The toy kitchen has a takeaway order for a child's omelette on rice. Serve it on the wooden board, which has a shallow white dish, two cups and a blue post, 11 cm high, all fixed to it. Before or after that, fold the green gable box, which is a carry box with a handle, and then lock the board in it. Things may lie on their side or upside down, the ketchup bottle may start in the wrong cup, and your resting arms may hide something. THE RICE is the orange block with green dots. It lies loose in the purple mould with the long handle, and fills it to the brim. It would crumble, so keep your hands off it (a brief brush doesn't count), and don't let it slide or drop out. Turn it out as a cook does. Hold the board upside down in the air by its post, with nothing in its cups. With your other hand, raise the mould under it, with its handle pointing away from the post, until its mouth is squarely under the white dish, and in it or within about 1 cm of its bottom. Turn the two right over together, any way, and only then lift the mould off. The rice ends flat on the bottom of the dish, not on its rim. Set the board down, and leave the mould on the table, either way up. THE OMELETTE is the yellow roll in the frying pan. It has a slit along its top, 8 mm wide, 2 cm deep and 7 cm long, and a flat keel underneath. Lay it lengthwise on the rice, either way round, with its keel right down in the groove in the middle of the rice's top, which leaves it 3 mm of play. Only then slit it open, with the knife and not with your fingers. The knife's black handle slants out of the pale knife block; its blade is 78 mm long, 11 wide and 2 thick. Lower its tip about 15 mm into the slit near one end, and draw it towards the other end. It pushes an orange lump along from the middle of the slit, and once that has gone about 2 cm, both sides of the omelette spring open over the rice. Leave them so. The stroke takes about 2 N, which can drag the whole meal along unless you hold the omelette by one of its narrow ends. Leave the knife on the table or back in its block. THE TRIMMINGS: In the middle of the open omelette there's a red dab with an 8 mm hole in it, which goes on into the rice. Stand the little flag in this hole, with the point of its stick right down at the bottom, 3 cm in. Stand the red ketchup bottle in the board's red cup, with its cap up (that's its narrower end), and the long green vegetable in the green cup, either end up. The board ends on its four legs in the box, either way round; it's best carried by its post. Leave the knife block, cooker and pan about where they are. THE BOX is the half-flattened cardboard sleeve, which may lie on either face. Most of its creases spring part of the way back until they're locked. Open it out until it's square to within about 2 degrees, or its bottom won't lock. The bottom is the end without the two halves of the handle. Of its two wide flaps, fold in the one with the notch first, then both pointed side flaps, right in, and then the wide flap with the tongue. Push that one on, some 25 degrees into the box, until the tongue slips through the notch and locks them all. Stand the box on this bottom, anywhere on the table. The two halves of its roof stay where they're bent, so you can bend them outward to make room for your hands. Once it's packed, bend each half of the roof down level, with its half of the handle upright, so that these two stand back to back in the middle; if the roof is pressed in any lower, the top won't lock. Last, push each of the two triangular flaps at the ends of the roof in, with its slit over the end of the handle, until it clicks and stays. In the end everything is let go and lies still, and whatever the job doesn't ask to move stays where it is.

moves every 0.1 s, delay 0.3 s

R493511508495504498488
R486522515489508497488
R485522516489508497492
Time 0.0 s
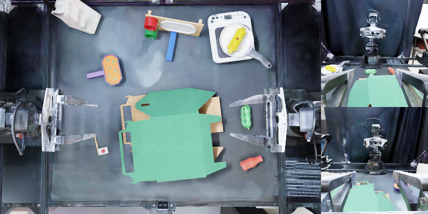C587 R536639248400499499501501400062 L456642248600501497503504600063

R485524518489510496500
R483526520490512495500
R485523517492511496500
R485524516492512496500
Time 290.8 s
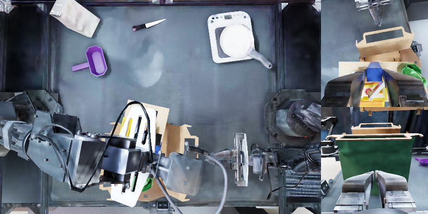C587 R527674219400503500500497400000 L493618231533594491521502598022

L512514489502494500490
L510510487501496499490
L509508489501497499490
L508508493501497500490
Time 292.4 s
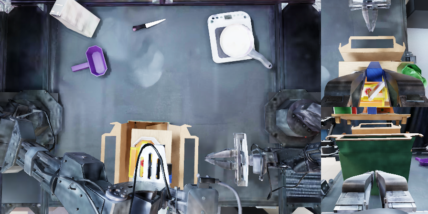C587 R527674219400503500500497400000 L499626218533594496505503600022

L501502501
L500502500
hold
hold
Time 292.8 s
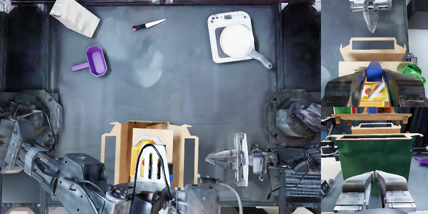C587 R527674219400503500500497400000 L499626219534594497505502600022

hold
hold
hold
hold
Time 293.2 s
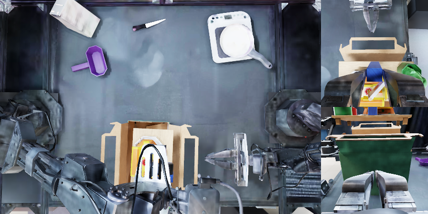C587 R527674219400503500500497400000 L499627218533594497505502600022

hold
L497503503502500502490
L494508506503499504490
L493514505503499504490
L493517503
L493515502
L494516501
L496518501
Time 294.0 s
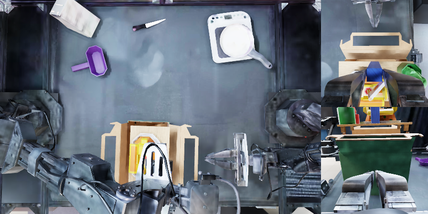C587 R527674219400503500500497400000 L498633220528596500504498600022

L497520501
L498524501
L499527501
L500532500
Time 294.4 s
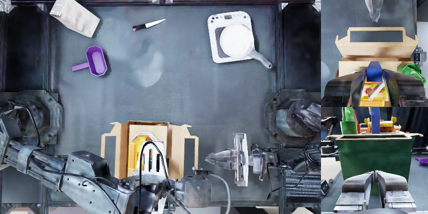C587 R527674219400503500500497400000 L497640220528596500504498600022

L500534500
L499527500
L499528500
L500530500
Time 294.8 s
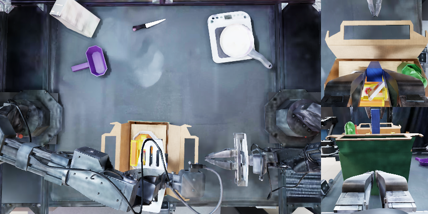C587 R527674219400503500500497400000 L497653220528596500504498600022

L500527501
L501528500
L501526501
L501525500
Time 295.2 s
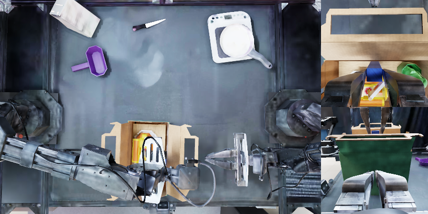C587 R527674219400503500500497400000 L496665220528596500504498600022

L500519501
L501516501
L501516501
L501515500
